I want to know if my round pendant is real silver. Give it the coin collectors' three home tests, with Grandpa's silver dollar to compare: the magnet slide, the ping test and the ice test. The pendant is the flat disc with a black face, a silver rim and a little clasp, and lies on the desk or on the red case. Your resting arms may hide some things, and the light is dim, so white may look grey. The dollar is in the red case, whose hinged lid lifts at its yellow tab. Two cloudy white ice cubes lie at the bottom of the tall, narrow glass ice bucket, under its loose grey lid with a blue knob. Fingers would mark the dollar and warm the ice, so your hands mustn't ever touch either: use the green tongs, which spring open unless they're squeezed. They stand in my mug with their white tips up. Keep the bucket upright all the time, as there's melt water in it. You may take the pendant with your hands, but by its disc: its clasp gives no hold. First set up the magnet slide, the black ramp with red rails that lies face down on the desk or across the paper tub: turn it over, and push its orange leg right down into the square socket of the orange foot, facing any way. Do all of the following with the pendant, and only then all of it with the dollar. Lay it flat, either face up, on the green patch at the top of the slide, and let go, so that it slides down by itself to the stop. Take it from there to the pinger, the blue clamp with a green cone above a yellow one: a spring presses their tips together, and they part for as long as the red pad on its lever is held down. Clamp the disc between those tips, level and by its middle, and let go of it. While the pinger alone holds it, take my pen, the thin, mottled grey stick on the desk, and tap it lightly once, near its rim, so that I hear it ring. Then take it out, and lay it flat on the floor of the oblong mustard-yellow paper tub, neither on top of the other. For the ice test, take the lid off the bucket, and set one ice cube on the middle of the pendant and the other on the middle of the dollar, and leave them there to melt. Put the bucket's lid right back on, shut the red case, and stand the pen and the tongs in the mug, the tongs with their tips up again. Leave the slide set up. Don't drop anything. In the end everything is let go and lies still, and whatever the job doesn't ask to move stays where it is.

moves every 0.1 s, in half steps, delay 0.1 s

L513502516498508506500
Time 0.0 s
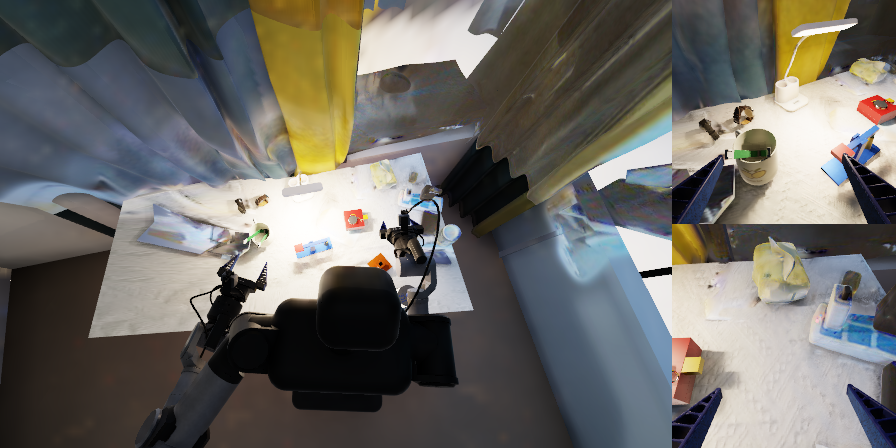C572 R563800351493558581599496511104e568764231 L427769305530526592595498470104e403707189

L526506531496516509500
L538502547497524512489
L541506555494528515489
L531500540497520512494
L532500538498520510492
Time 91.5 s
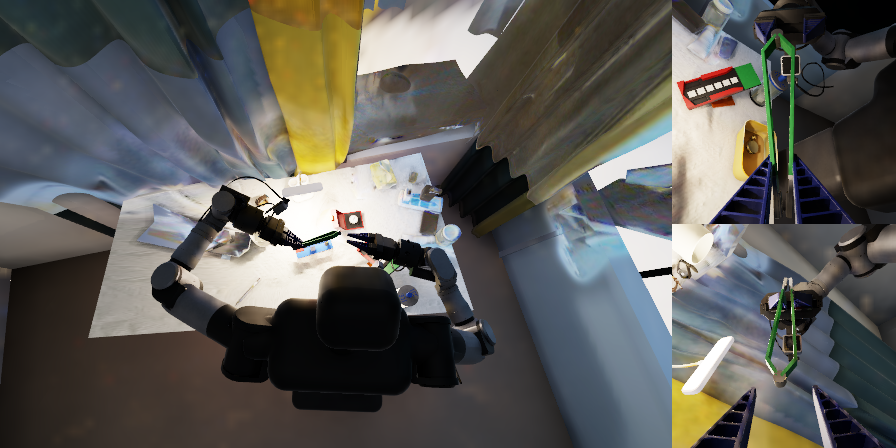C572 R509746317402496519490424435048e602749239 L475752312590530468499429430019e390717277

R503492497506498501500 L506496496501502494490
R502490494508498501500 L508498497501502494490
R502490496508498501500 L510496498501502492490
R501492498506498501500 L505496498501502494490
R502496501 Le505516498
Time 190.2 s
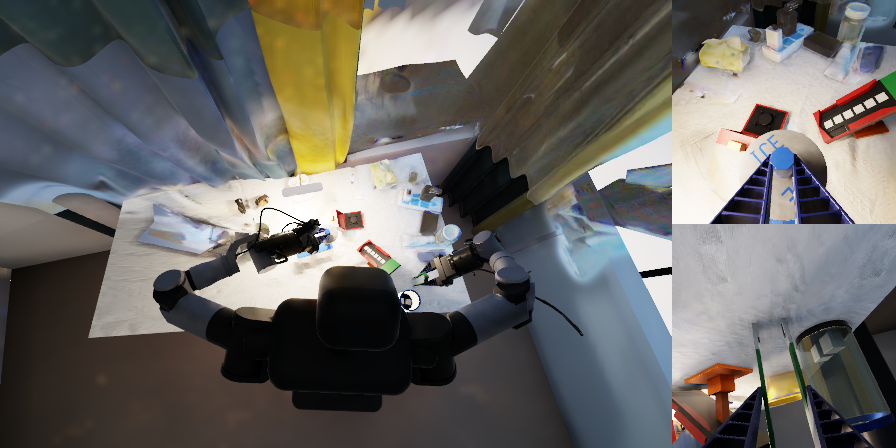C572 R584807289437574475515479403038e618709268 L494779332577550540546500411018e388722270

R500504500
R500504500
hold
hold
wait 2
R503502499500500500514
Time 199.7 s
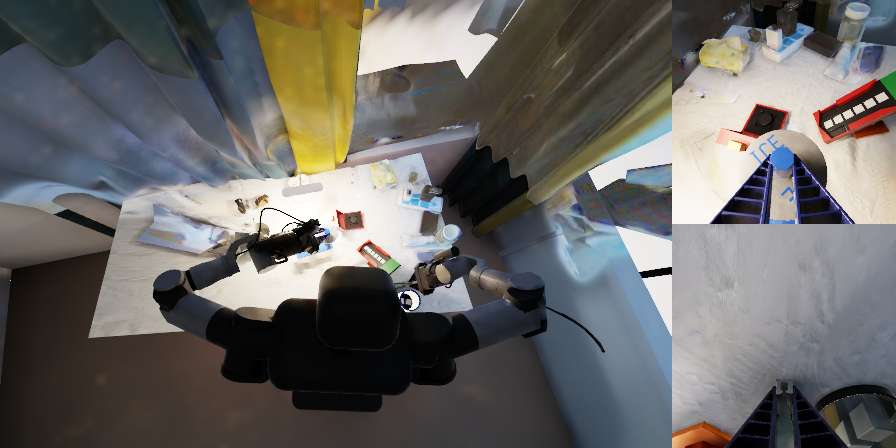C572 R578823288476597496515500401013e622700262 L494779332577550540546500411018e388722270

R500500500500500500488
R499490502
R499480502
R498482504
R498492504
R498498504
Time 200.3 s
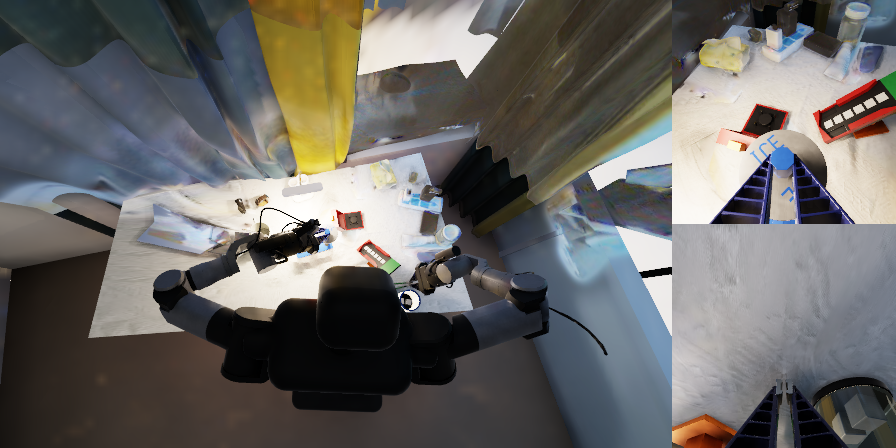C572 R578821287476597495516499401013e622699262 L494779332577550540546500411018e388722270

R498498504
hold
hold
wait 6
R524490504
R548482510501502498490
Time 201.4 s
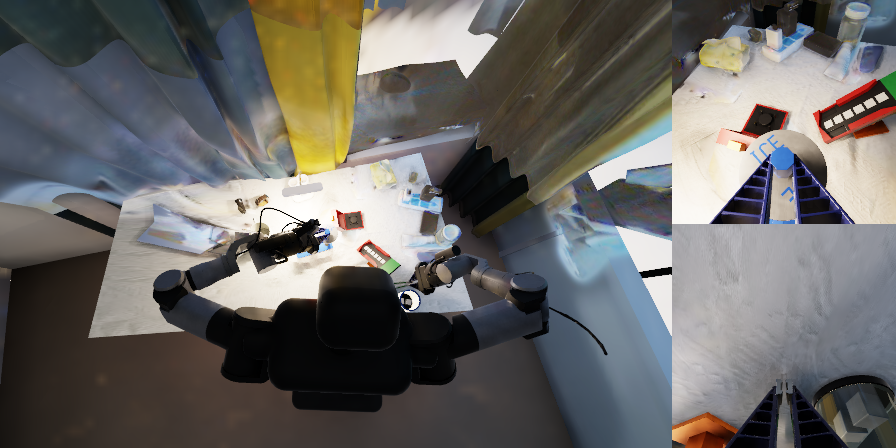C572 R578820288476597496516500401013e622698261 L494779332577550540546500411018e388722270

R570480515
R568478514
R563480514
R562476514
R563472514500498500490
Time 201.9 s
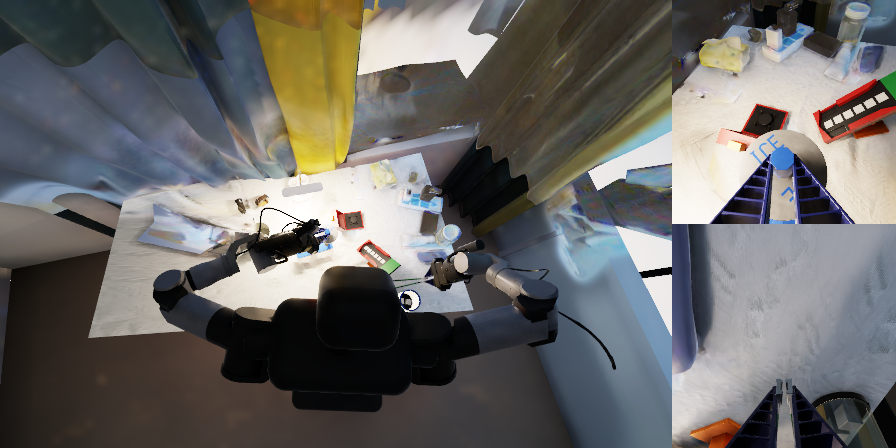C572 R593814291476597496515500401013e623693257 L494779332577550540546500411018e388722270

R563472514
R561470520501492498490
R560468522501484498490
R551472524503488499490
R535480526500482500490
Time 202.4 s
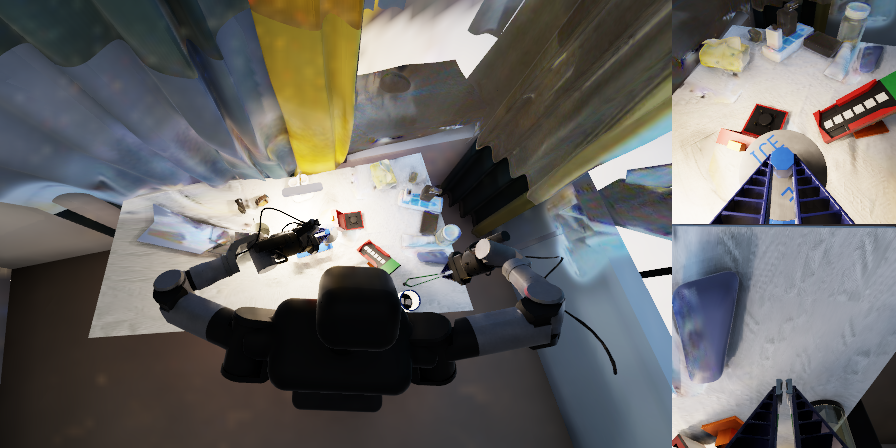C572 R608806295477597494524500403013e624691256 L494779332577550540546500411018e388722270

R524486530500470500490
R518488538502468501490
R518490534500468500490
R518492534501468498490
R516490533501468498490
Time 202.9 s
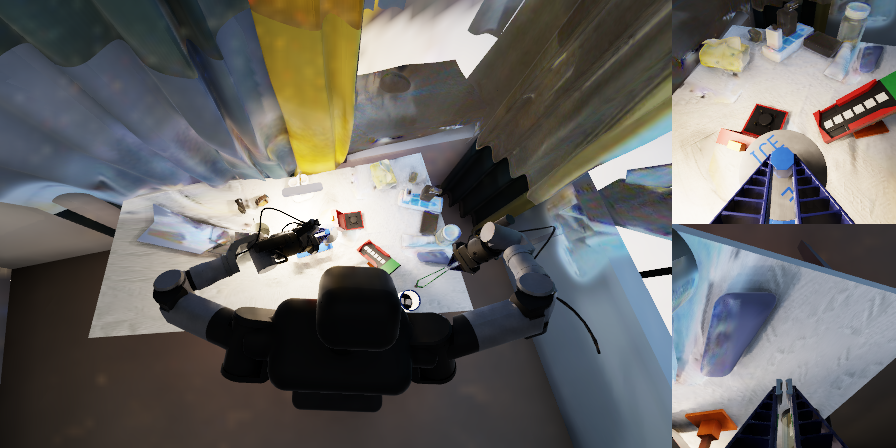C572 R614803302479597487550500413013e621695263 L494779332577550540546500411018e388722270

R515490531500468500490
R511492531502468501490e486526527
R504496521501468498490e489520519
R494500515500468500490
R484504506499468502490
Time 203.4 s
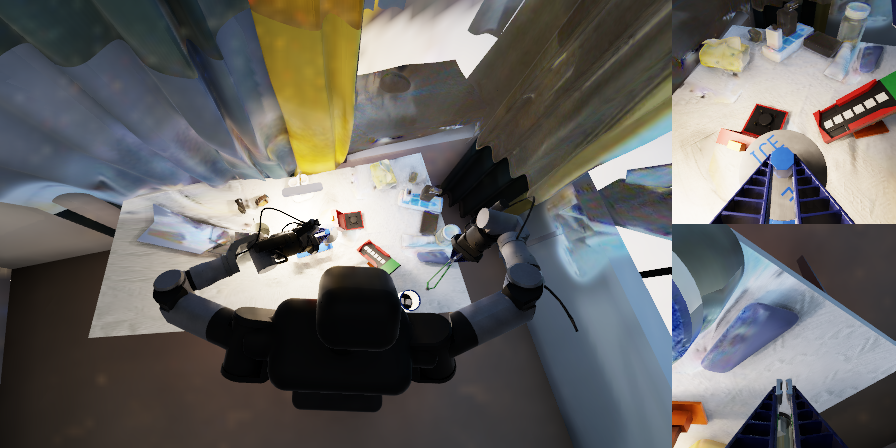C572 R616801308485597482574499433013e618700270 L494779332577550540546500411018e388722270

R480504502500468500490
R476506496500466500490
R474508495499466502490
R474508495499466502490
R474508495500466500490
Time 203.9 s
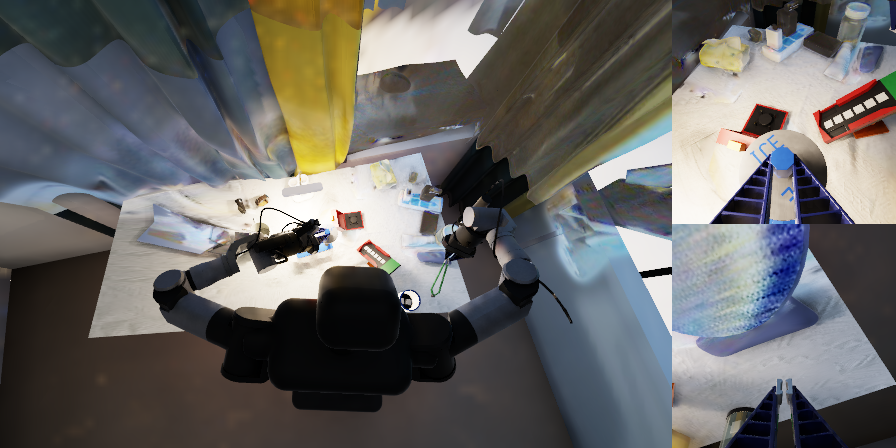C572 R611802309490597478591500458013e616701273 L494779332577550540546500411018e388722270

R474508495500464500490
R472508494499464502490
R473510493499466502490
R474510491500466500490
R470514485500466500490
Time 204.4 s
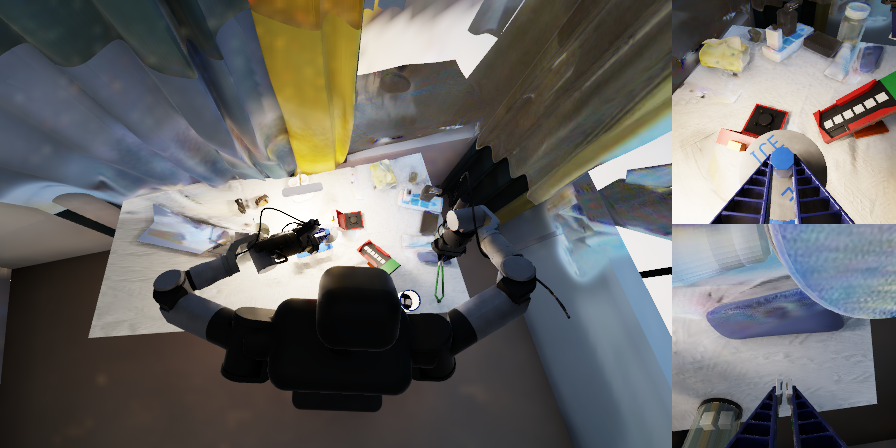C572 R605804308498597477599500489013e615701275 L494779332577550540546500411018e388722270

R465518480499466502490
R464522473497464501490
R462524473498464499490
R461526470499466502490e498522499
R461524470499466502490e499524497
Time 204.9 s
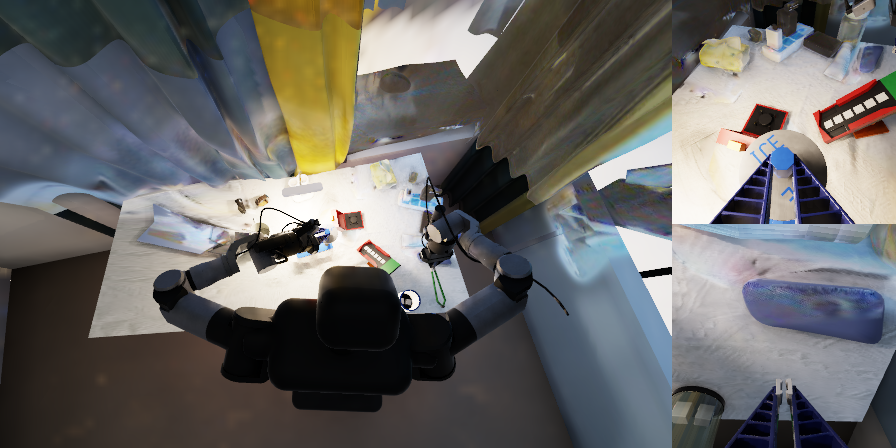C572 R597809303506597477598499520013e614703276 L494779332577550540546500411018e388722270

R462524468497466501490
R460524472497466501490
R479516478497480501490
R489520486499492502490
R496528494
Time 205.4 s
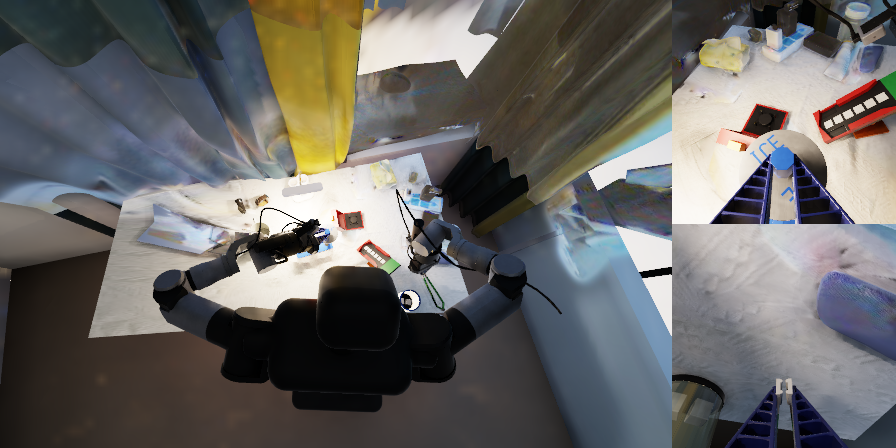C572 R589814297511597479590500544013e613707277 L494779332577550540546500411018e388722270

R495530491498496499490
R499524493
R498520495
R500512496
R502512496
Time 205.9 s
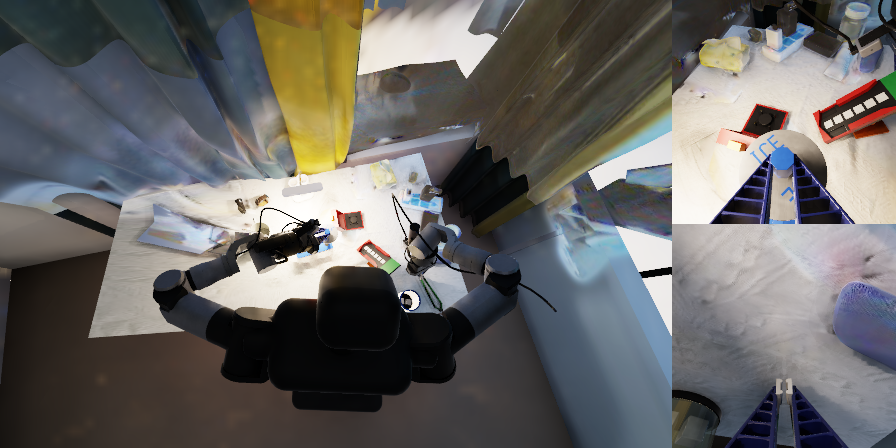C572 R588819296511597479589499546013e612711278 L494779332577550540546500411018e388722270

R502514496
R502516496
R501516498
R502512496
R502506496
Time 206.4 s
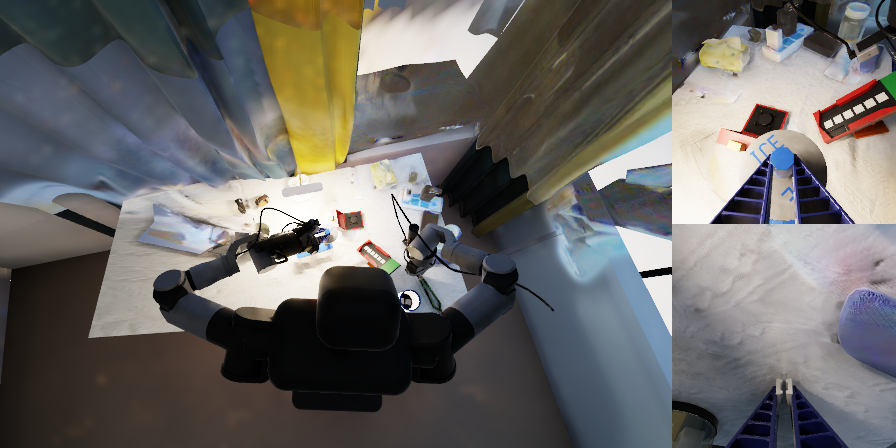C572 R588822296511597479589499545013e611712278 L494779332577550540546500411018e388722270

R501504498
R501504498
R501502498
hold
R502502496
R502502496
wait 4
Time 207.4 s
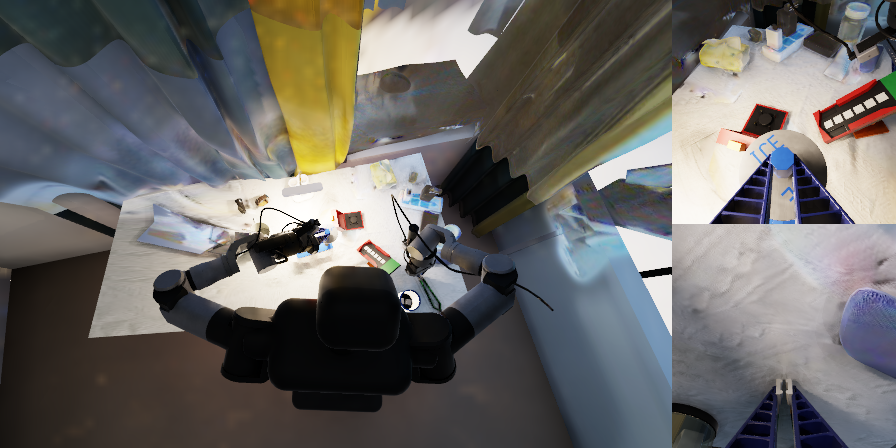C572 R588823296511597479589499545013e611713278 L494779332577550540546500411018e388722270

hold
hold
R500502500
R500504500
R500504500500498500523
R499502502500498500523
R499500502500500500517
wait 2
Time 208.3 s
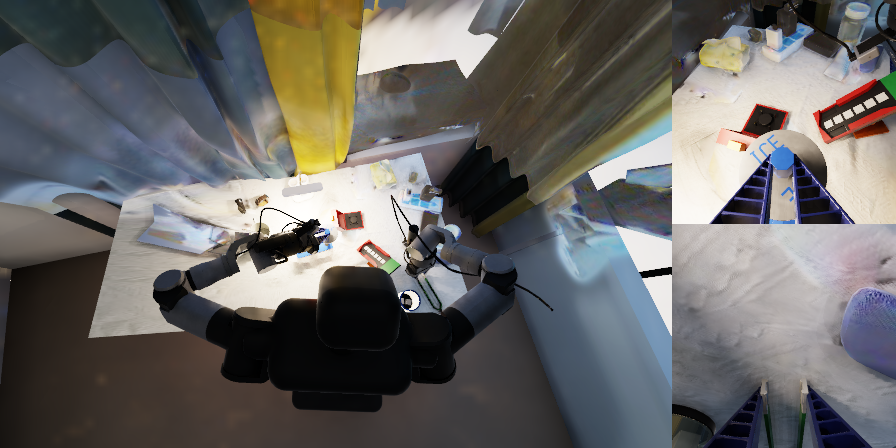C572 R589823296512597479589499546035e611713278 L494779332577550540546500411018e388722270

hold
hold
R498500499500500500539
R498500499500500500539
R497500501500500500524
R498500499500500500506
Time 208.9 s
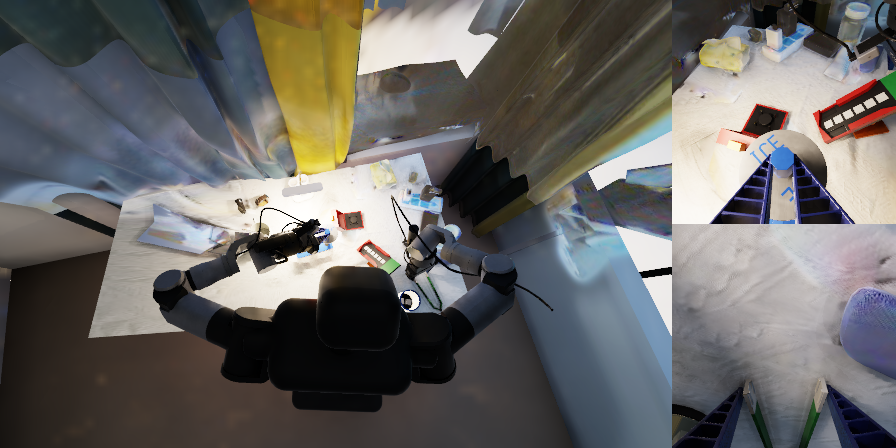C572 R589823296512597479589499546071e611713278 L494779332577550540546500411018e388722270

hold
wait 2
R500476500
R500452500
R489442504507502509500
R481444503514504519500
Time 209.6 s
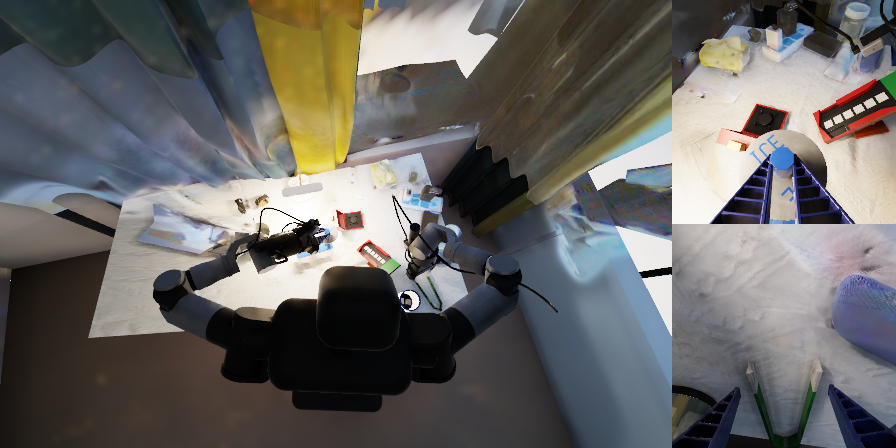C572 R588817296511597479589500546074e613709276 L494779332577550540546500411018e388722270

R482456501517508525500
R479468498520508528500
R485476494523508527500
R490482493524508526500
R498488490525508522500
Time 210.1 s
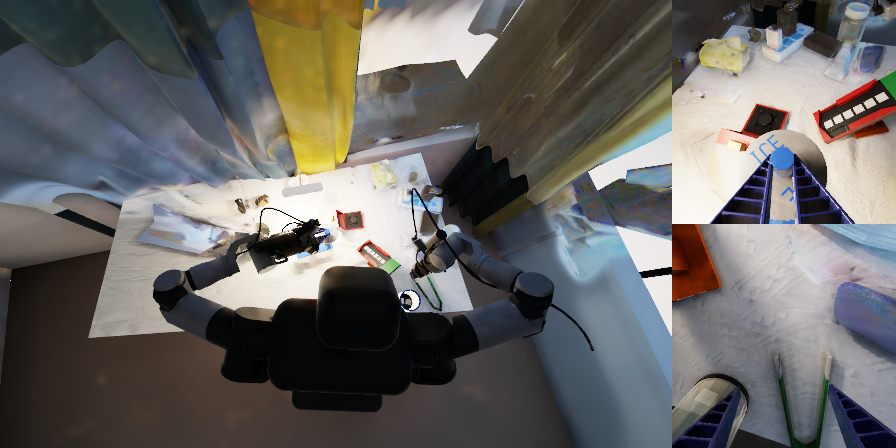C572 R584808296487599498591513541074e622695261 L494779332577550540546500411018e388722270

R503490488526508520500
R513494480527508518500
R519498476530508515500
R525502467531506514500
R527504464529504513500
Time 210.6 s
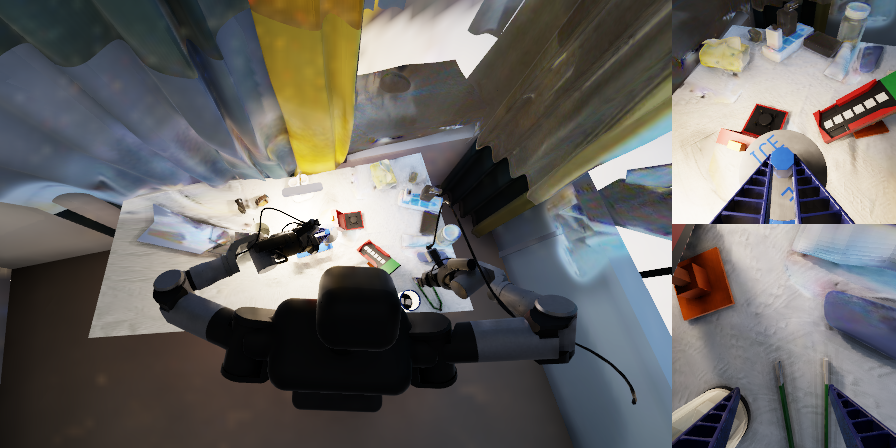C572 R587805294471592528590517539074e625684247 L494779332577550540546500411018e388722270

R534510456531504509500
R540512452532504507500
R544516443530506506500
R541520441533502505500
R539524434532502503495
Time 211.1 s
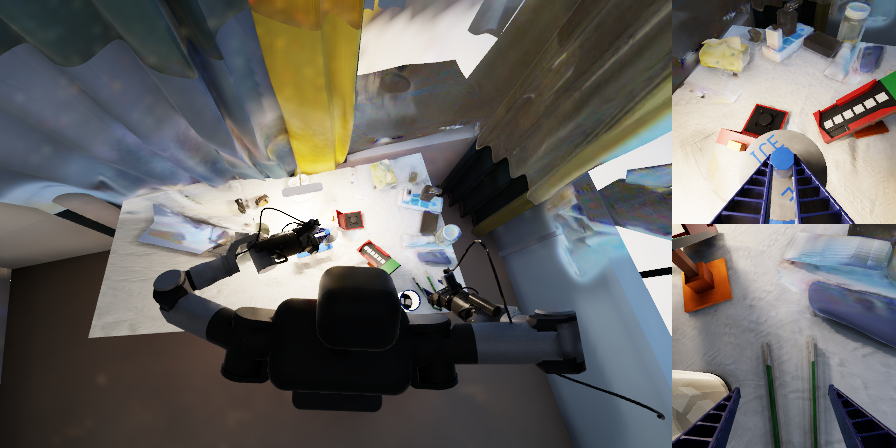C572 R595807285464575555590513542074e625685241 L494779332577550540546500411018e388722270

R536526433528502501495
R524522449519500502500
R519522460515498500494
R519520467515500500494e496552468
R516520463511500500500e495546465
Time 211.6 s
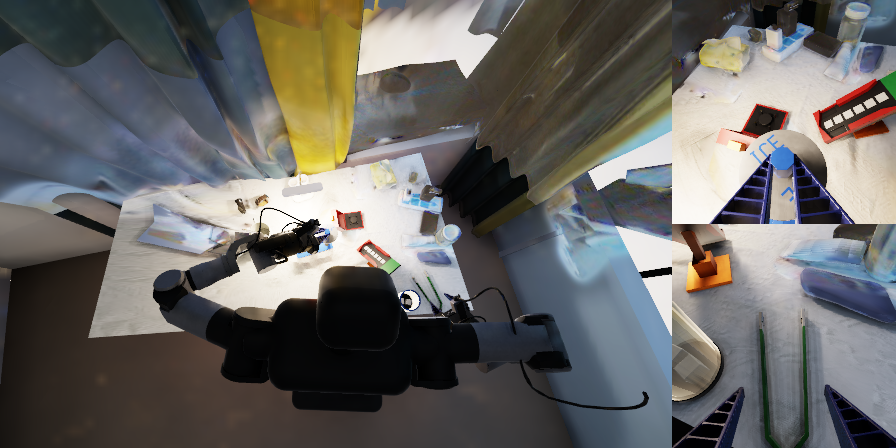C572 R601812272462560571590505544066e626701237 L494779332577550540546500411018e388722270

R516514474512500498500
R510510482509500500500
R506510485506500501500
R507510488
R506508487504500500500
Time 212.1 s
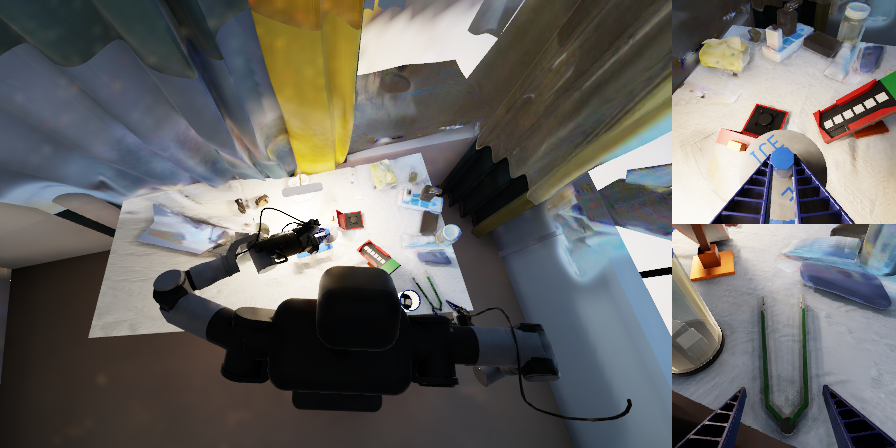C572 R603815267462554575590502544064e625710232 L494779332577550540546500411018e388722270

R506506487505500498500
R504508486504498500500
R505508489504498500500
R504506491
R502502494
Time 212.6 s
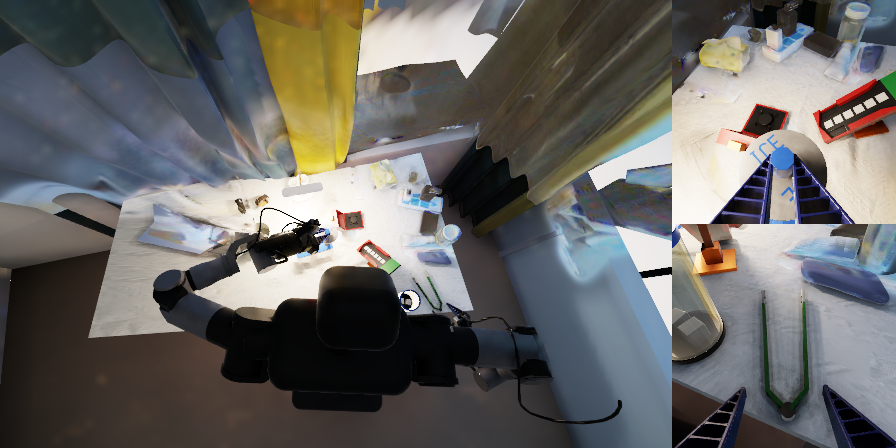C572 R604817264462550577590500544064e623715230 L494779332577550540546500411018e388722270

hold
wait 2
R494510515502500501493
R486520531502500501493
R486522542502500501493
R490518539
